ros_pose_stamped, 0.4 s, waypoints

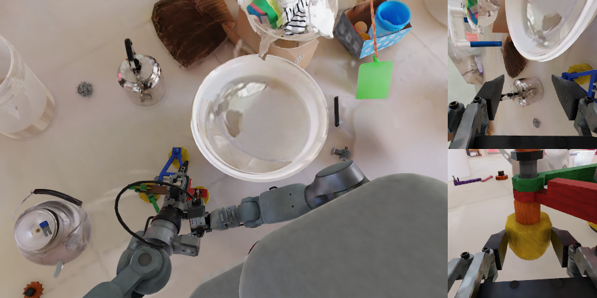R 261 202 53, 26 93 -27, 96 -27 0, 50. L 349 67 345, 68 -53 -51, -43 27 -86, 59. Camera 110 68 1198, 28 -14 -95, -44 -90 0
right_pose: {position: {x: 0.2613, y: 0.2025, z: 0.0525}, orientation: {x: -0.635, y: -0.484, z: -0.480, w: 0.365}}
right_gripper: {position: 0.0499}
left_pose: {position: {x: 0.3486, y: 0.0666, z: 0.3455}, orientation: {x: -0.404, y: 0.769, z: -0.451, w: 0.207}}
left_gripper: {position: 0.0586}

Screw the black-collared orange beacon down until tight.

right_pose: {position: {x: 0.2612, y: 0.2023, z: 0.0522}, orientation: {x: -0.635, y: -0.484, z: -0.480, w: 0.364}}
right_gripper: {position: 0.0084}
left_pose: {position: {x: 0.3187, y: 0.0415, z: 0.3145}, orientation: {x: -0.527, y: 0.727, z: -0.440, w: 0.027}}
left_gripper: {position: 0.0602}
